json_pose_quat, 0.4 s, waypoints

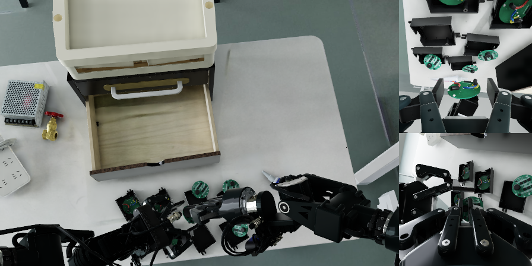R 316 -21 128, 8 76 -65, 37 -62 -69, 11. L 309 -11 108, 31 -66 -69, 91 42 1, 62. Camera 193 -29 1048, 32 -3 -95, -10 -100 0
{"right": {"position": [0.316, -0.021, 0.128], "rotation": [0.404, -0.894, -0.156, -0.117], "gripper": 0.011}, "left": {"position": [0.309, -0.011, 0.108], "rotation": [0.336, 0.494, 0.774, -0.210], "gripper": 0.062}}

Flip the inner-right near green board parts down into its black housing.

{"right": {"rotation": [0.405, -0.893, -0.157, -0.117], "gripper": 0.000}, "left": {"position": [0.309, -0.015, 0.105], "rotation": [0.335, 0.492, 0.774, -0.215], "gripper": 0.033}}
